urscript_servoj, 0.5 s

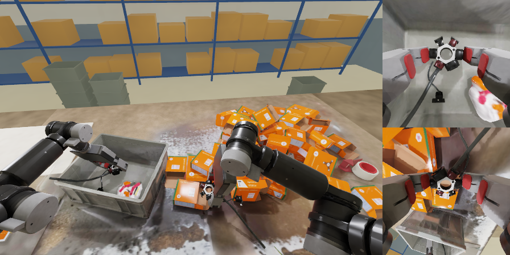R joints -46 113 -149 68 20 -98 -22, 467 -89 96, 19 11 -98, -98 7 -18, 71. L joints -142 -94 102 -39 -8 69 -1, 640 406 37, 36 -8 -93, -20 -98 1, 74. Torso joints 123. Base. Camera 75 -1 768, 78 0 -63, 0 -100 0
servoj([-0.8060, 1.9795, -2.6011, 1.1817, 0.3547, -1.7039, -0.3868]) # right
rq_move(84) # right
servoj([-2.4767, -1.6393, 1.7854, -0.6722, -0.1480, 1.1981, -0.0172]) # left
rq_move(77) # left
set_torso([0.123])
set_base([0.000, 0.000, 0.0000])

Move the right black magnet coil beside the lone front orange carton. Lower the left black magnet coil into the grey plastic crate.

rq_move(97) # right
servoj([-2.4739, -1.6393, 1.8068, -0.5935, -0.1608, 1.1101, -0.0154]) # left
rq_move(50) # left
set_base([0.000, 0.000, -0.0002])
